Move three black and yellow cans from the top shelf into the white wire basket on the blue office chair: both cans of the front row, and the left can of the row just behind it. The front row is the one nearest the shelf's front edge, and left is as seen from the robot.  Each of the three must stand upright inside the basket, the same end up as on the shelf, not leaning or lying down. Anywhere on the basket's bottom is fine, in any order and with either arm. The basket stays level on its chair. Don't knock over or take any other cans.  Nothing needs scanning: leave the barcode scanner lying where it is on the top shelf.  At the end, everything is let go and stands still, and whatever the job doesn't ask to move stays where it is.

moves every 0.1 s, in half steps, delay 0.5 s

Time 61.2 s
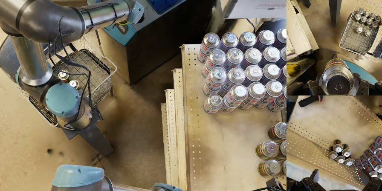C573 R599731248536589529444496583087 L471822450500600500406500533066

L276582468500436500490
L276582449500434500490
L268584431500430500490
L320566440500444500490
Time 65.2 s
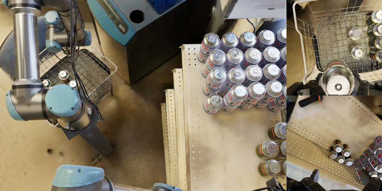C573 R599731248536589529444496583087 L390931456500600500420500439066

L523654427
L517610442
L511570461
L506540478
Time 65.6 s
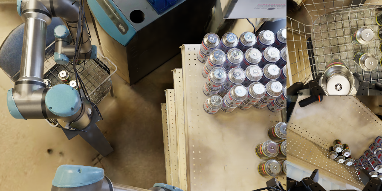C573 R599731248536589529444496583087 L394955451500600500420500439066

L504520490
L503510497
L501504501
hold
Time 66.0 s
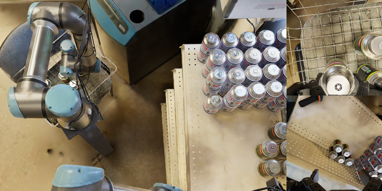C573 R599731248536589529444496583087 L397975441500600500420500439066

hold
hold
hold
L501504501
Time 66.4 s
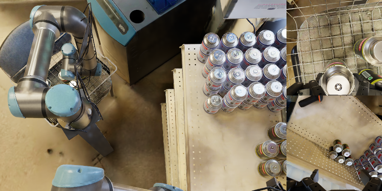C573 R599731248536589529444496583087 L398978439500600500420500439066

L500508500
L500512500
L500514500
L500512500
L500508500
L500506497499500501522
L500506497499500501522
L500504497500500500522
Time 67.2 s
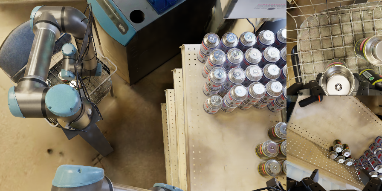C573 R599731248536589529444496583087 L398979440500600500420500440066

L500502500500500500522
L500486500500500500517
L500468500
L500432500
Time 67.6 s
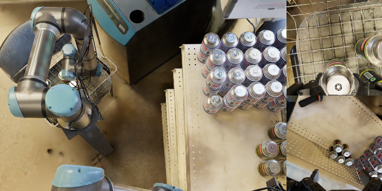C573 R599731248536589529444496583087 L398980440500600500420500440066

L500398503
L500366503
L499344501
L500330500
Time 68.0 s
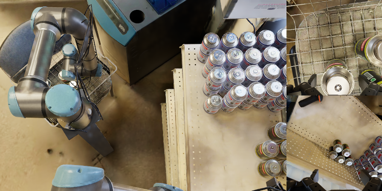C573 R599731248536589529444496583087 L398980439500600500420500440088

L500324500
L500320500
L500320500
L500322500
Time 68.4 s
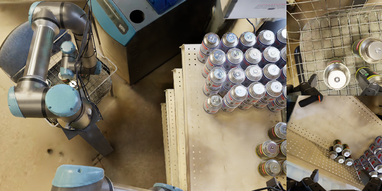C573 R599731248536589529444496583087 L398968439500600500420500440088

L499326499
L500342497
L500358497
L500386497
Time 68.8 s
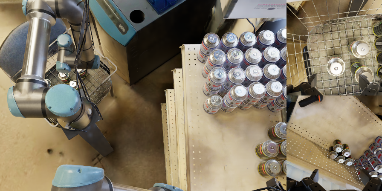C573 R599731248536589529444496583087 L398950440500600500420500440088

L500408497
L499438499
L500460500
L500478500
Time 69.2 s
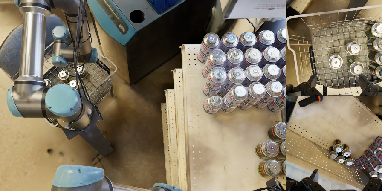C573 R599731248536589529444496583087 L398927440500600500420500440088

L500488500
L499492499
L499494499
L499496499
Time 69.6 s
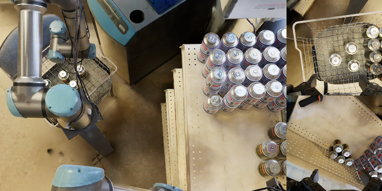C573 R599731248536589529444496583087 L398918440500600500420500440088

hold
hold
hold
hold
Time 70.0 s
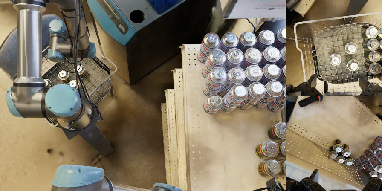C573 R599731248536589529444496583087 L398916440500600500420500440088

hold
hold
hold
hold
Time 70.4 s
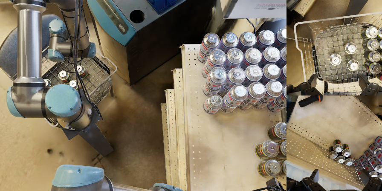C573 R599731248536589529444496583087 L398916440500600500420500440088

hold
hold
hold
hold
